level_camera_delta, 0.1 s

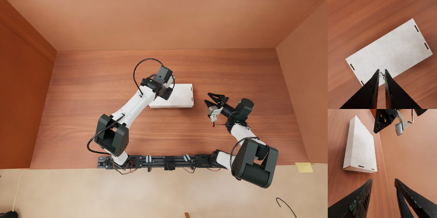R 238 734 291, -71 21 67, 16 -88 44, 48. L 3 753 337, 21 92 33, 86 -1 -52, 11. Camera 878, 0 95 30, 100 0 0

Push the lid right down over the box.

R502509489481515506499 L529520515501504501489
